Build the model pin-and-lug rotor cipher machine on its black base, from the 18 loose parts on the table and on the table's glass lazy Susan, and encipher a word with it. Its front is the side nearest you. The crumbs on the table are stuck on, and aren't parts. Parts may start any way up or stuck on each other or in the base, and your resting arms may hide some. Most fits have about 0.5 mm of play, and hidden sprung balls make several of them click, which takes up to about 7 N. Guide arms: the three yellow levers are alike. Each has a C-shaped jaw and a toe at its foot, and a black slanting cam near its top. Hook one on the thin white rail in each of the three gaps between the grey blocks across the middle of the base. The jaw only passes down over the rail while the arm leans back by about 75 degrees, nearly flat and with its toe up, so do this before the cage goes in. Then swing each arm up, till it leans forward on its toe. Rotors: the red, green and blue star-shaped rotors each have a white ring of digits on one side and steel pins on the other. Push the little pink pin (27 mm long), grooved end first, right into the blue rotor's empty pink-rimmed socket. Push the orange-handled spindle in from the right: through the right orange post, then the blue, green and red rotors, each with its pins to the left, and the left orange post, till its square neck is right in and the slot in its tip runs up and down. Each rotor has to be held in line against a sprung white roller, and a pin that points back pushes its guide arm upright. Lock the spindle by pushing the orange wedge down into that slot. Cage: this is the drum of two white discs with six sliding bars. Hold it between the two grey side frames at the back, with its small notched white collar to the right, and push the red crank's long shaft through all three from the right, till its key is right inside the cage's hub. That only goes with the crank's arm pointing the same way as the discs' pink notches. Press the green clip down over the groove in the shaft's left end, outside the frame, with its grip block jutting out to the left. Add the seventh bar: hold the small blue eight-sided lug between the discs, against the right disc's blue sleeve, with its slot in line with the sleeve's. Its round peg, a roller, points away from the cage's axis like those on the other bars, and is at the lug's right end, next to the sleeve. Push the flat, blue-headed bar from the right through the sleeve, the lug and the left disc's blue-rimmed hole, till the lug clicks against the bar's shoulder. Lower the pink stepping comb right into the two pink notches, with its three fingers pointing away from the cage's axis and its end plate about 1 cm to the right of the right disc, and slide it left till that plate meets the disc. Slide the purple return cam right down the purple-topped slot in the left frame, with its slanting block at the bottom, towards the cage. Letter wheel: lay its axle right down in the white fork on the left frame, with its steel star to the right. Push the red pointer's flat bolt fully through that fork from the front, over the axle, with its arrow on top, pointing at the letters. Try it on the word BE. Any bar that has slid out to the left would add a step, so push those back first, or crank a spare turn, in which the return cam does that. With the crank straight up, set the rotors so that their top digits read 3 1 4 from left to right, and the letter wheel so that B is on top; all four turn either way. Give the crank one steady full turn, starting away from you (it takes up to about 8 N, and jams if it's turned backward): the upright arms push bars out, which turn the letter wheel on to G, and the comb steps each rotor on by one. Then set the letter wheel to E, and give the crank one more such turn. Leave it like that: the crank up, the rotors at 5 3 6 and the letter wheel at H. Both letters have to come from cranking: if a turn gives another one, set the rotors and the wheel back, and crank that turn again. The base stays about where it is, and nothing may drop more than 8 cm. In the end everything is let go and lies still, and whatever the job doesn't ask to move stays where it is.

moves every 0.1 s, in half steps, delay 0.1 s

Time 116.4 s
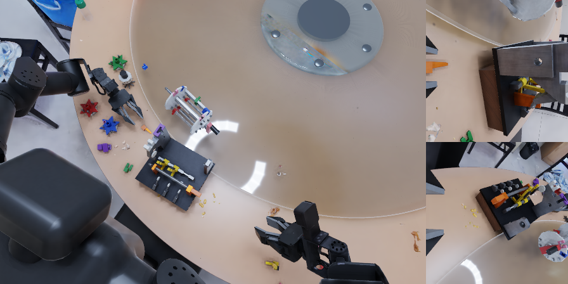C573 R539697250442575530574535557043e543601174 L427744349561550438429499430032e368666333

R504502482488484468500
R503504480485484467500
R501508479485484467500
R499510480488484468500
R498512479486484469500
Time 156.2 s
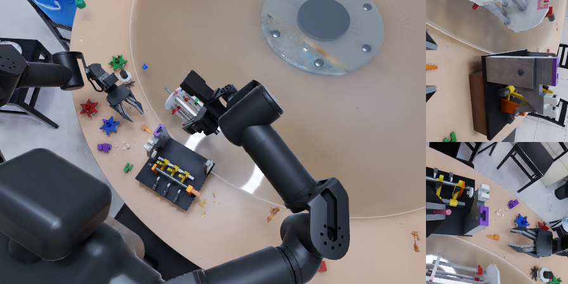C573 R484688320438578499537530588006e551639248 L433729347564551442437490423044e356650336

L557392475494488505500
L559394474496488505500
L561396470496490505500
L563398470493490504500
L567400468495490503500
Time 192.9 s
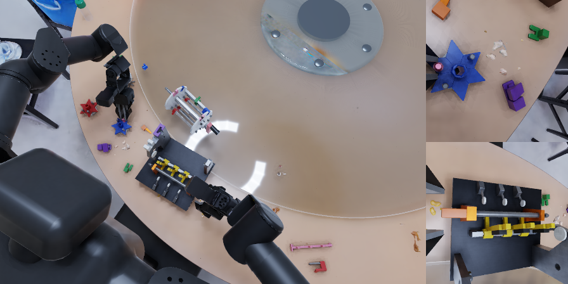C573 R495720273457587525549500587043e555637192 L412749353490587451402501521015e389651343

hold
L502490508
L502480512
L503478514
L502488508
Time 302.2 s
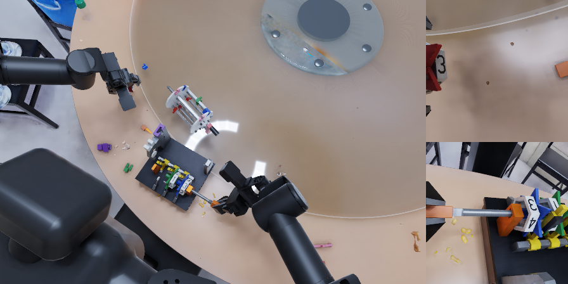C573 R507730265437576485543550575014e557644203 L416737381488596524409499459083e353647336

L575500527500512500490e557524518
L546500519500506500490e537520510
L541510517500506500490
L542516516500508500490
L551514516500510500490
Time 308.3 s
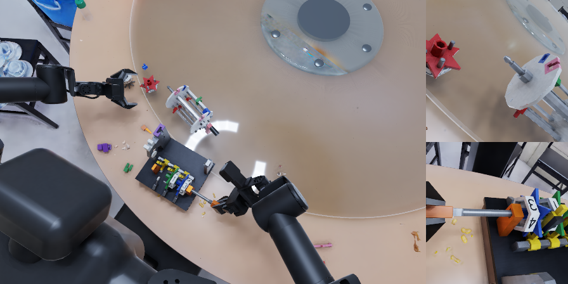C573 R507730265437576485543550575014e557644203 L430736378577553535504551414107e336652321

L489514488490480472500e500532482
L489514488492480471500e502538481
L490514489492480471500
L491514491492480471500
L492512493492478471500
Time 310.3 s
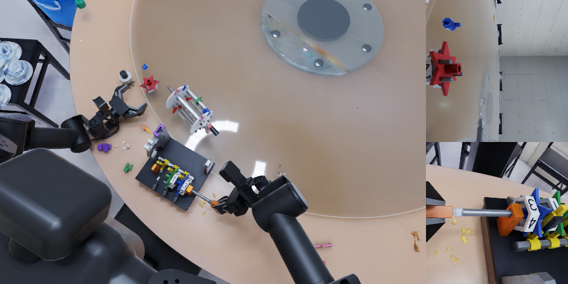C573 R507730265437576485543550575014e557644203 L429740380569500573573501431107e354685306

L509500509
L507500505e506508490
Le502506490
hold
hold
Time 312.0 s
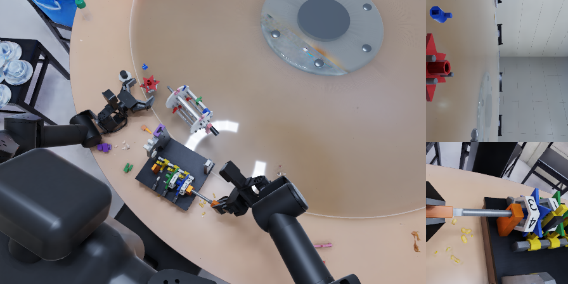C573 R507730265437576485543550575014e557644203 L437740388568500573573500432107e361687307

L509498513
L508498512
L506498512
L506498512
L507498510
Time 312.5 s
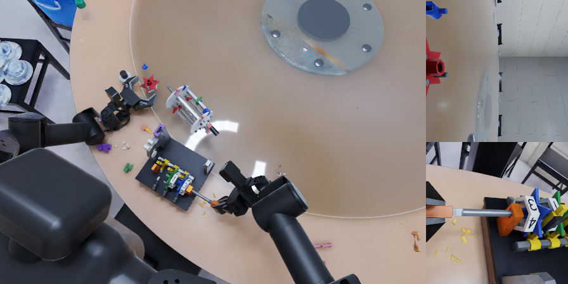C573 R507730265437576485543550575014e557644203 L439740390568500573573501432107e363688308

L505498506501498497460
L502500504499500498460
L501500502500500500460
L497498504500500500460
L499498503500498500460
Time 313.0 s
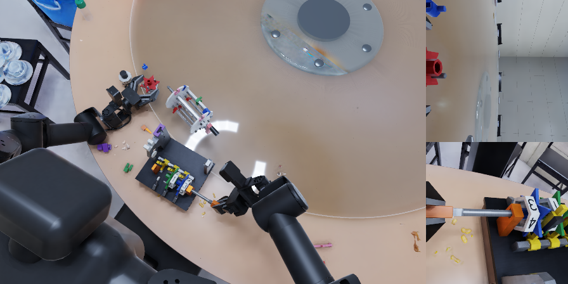C573 R507730265437576485543550575014e557644203 L440740391568500573573500432083e365688308

L499498503500498500460
hold
hold
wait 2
L500492500
L500484500
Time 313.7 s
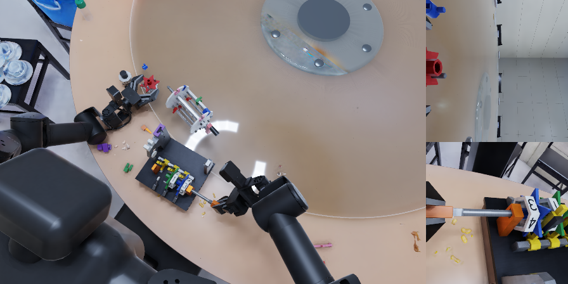C573 R507730265437576485543550575014e557644203 L440739391568500574574500432083e363687309

L500462500
L501444497
L501460497
L503486496
hold
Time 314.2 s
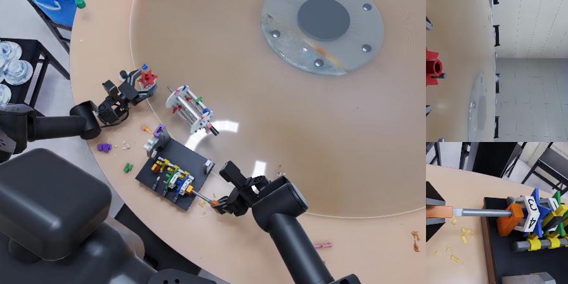C573 R507730265437576485543550575014e557644203 L440731391568500573573500432083e356682311

hold
hold
L502484490513508503490
L503468480522518504490
L502466481528522506490
L501470484531522507490
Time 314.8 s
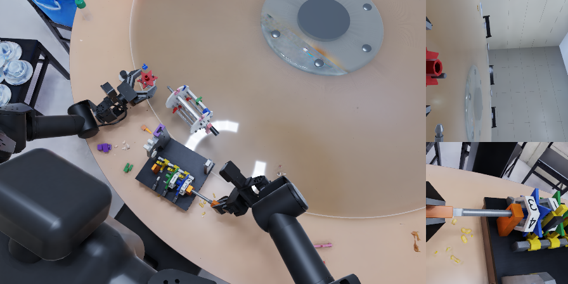C573 R507730265437576485543550575014e557644203 L440726387575492565566511425083e356682312

L502474483531522507490
L504476482531522507490
L504474482531522507490
L503474480531522507490
L505472479532522506490
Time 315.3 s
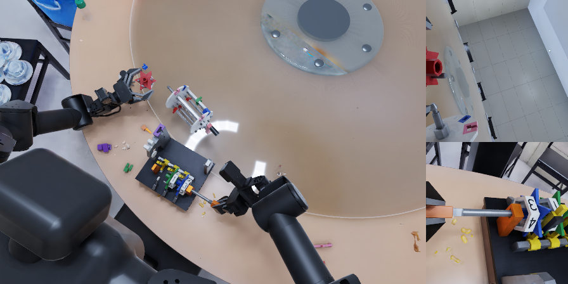C573 R507730265437576485543550575014e557644203 L442719381588482544547536420083e361682314

L504474478532520506490
L504474478531520507490
L505474479531520507490
L506472477532522506490
L506472477531520504490
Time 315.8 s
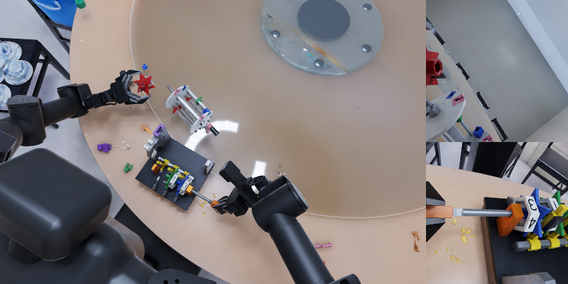C573 R507730265437576485543550575014e557644203 L443714372596479517526561426083e368681319

L504472482531518504490
L503468480531520504490
L504464478532522501490
L508468471532524501490
L508470469533524503490
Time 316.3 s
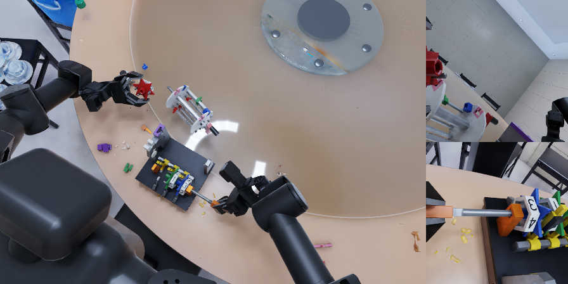C573 R507730265437576485543550575014e557644203 L445709363598484492509581442083e368675326

L508470469531522504490
L506474463531522504490e462466513
L507480458532524506490e464462514
L507484453531528508490
L509482457531526507490
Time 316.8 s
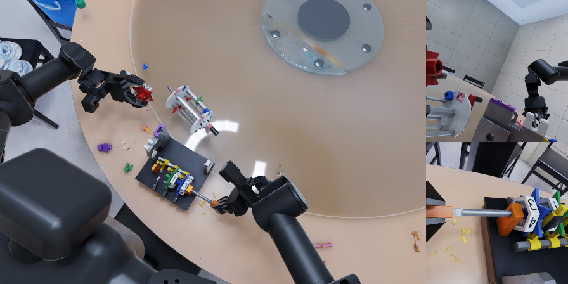C573 R507730265437576485543550575014e557644203 L446704354595495468494594467083e361667329

L508480460531524504490
L508480460531524504490
L508482460531524504490e477462512
L508482460532522506490e478460514
L506486454531524508490
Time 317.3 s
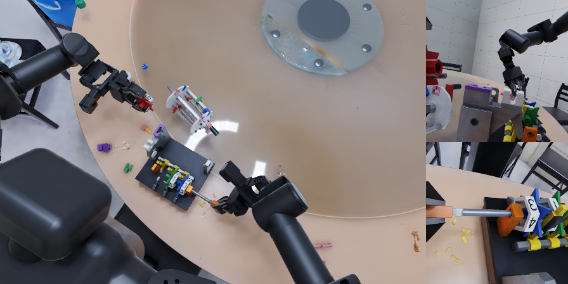C573 R507730265437576485543550575014e557644203 L448700343586512450485599496083e356661331

L507486456530524505490
L508488460531524504490
L508486460532524506490
L508486460532524506490
L508488460531524504490e498470514
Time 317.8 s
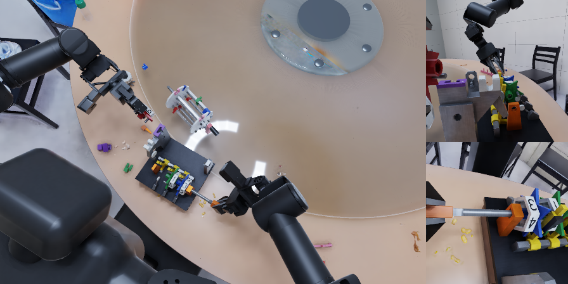C573 R507730265437576485543550575014e557644203 L450698332572532439481594527083e354656333

L508490460531524504490e501470515
L506494459533526508490
L506492459532526506490
L508492460531524504490
L508494460531524507490
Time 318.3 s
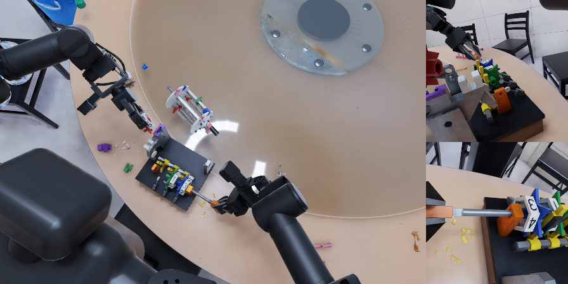C573 R507730265437576485543550575014e557644203 L451697322557554438485581557083e356650336

L507494458531526507490
L508496460531526504490e524472521
L509498461531524504490e526468520
L506500463531524507490
L506500463531526507490
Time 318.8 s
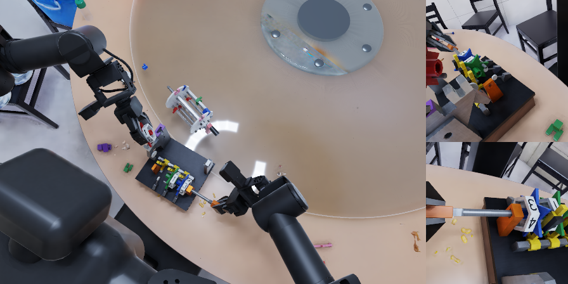C573 R507730265437576485543550575014e557644203 L453697312538575446496559581083e364645341

L507500465531526507490
L508500464531524507490
L508504467532524506490e551460521
L506506468531526507490e555454519
L503506471531526507490
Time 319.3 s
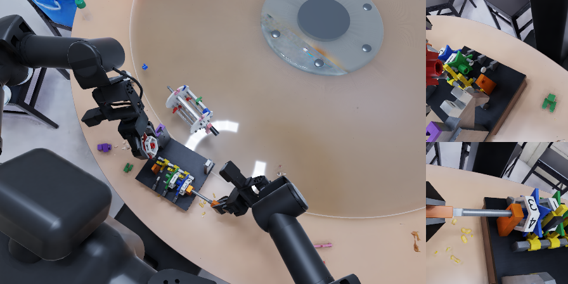C573 R507730265437576485543550575014e557644203 L454698304525589461510538592083e376639345

L503506471532526506490
L503508471532524506490
L504510473531524507490
L503512476531526507490
L504514478531526507490e585448494
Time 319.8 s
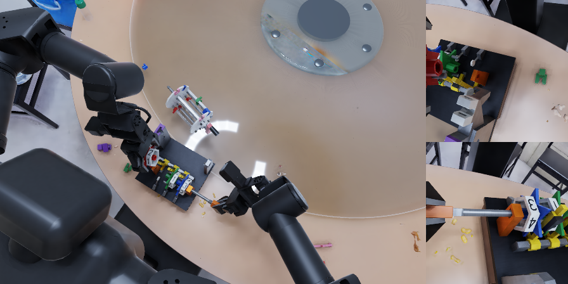C573 R507730265437576485543550575014e557644203 L456701298513598484529512595083e393630346

L502514478531524508490e588446488
L501514484533524508490
L502524481531524507490
L501530477529522508490
L501542484516512505490
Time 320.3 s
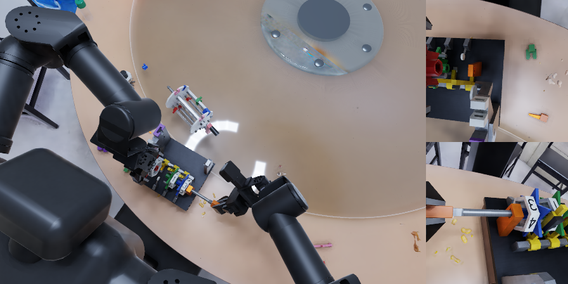C573 R507730265437576485543550575014e557644203 L456706292507599508548490587083e412623343

L501544493505504502490
L499542498
L500534496e500544500
L501522497e498536501
L500518496
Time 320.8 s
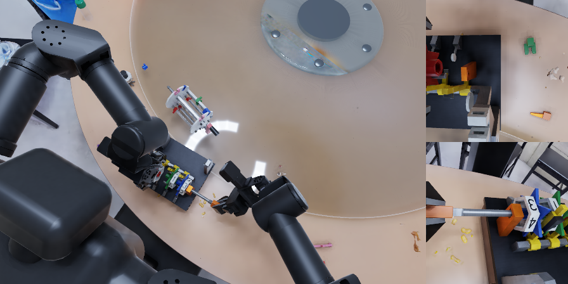C573 R507730265437576485543550575014e557644203 L456715291506599511550488586083e418629340

L503516501
L500516500
L500514500
L500512500
L500512500e495528498
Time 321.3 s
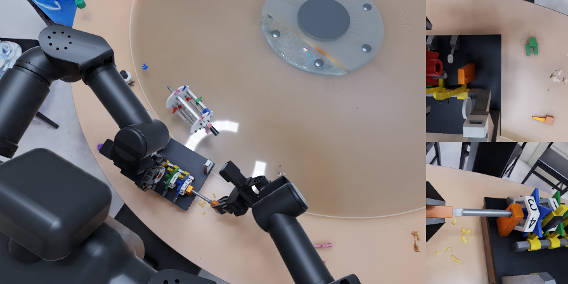C573 R507730265437576485543550575014e557644203 L457718291506599511550488586083e418633340

L500514500e493530499
L501510497
hold
hold
hold
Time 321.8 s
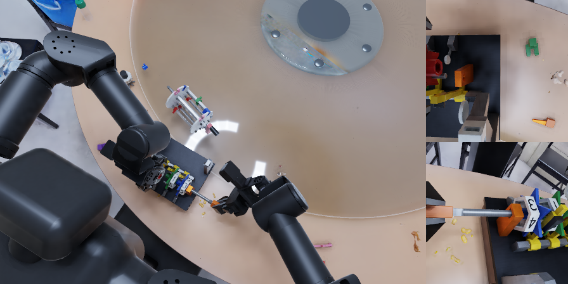C573 R507730265437576485543550575014e557644203 L457720291506599511550488586083e417636340

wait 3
L502504504
L503508505
L503510505
L502508504
L500504500
hold
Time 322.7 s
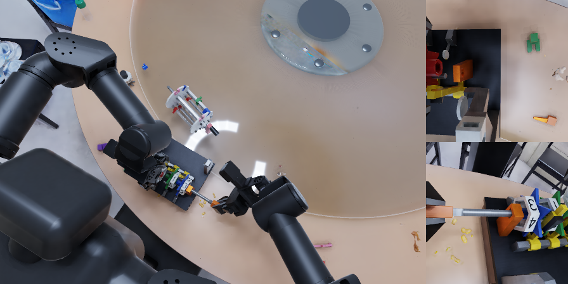C573 R507730265437576485543550575014e557644203 L457722293506599511550487586083e417638340

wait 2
L501508502
L503514505
L502518508
L504518507
L503518505
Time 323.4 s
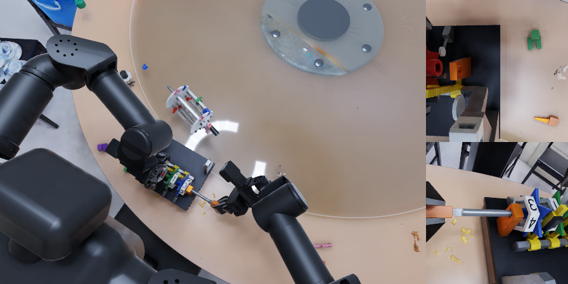C573 R507730265437576485543550575014e557644203 L458725294506599511550488586083e417640340

L502520504
L502520504
L499518503
L499512503
L498510501
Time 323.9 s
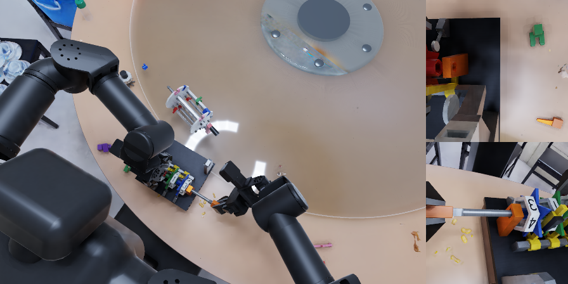C573 R507730265437576485543550575014e557644203 L459729295506599511550488586083e416644339

L498512501
L498510501
L497512499
L497512499
L497512499
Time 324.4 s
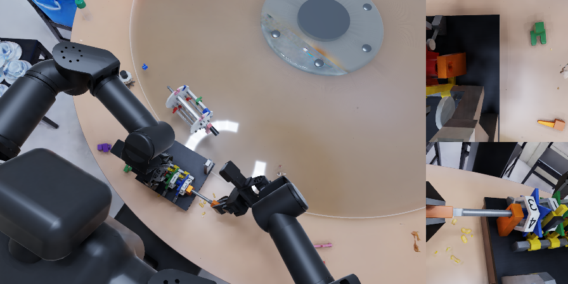C573 R507730265437576485543550575014e557644203 L459732295506599511550488586083e416645339

L499506498
Le501492502
hold
hold
hold
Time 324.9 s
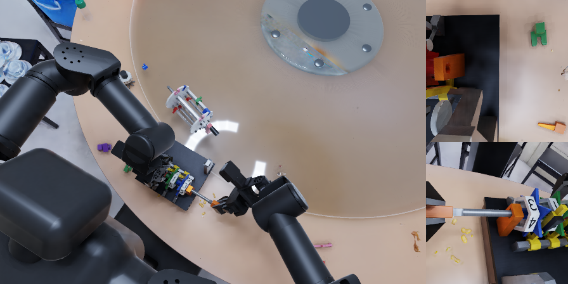C573 R507730265437576485543550575014e557644203 L459732295506599511549488586083e416645339

hold
hold
hold
hold
hold
L500498500
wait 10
R495498503
R489498506502498499490
R489500506
R489500506
R488500506
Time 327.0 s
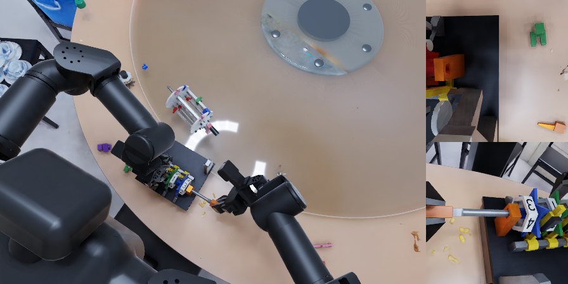C573 R506730266437577485543550576014e557644204 L459732295506599511550488586083e416645339

R489498506
R489498506
R487500505
R489500506
R495498503
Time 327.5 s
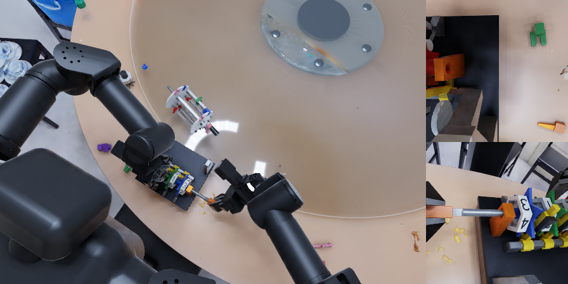C573 R504730267437577485543550576014e557645205 L459732295506599511550488586083e416645339

R496498500
R496500500
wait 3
R494500501
R491500505
R489498506
R492498502
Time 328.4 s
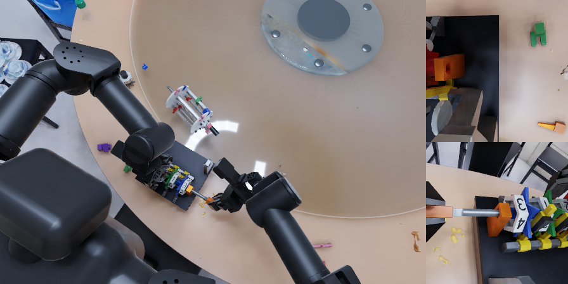C573 R503730268437577485543550576014e557646206 L459732295506599511550488586083e416645339

R497500499
R499500498
hold
R495500503
R491500505502500499490
R488500506504500498490
R489500506511500494490
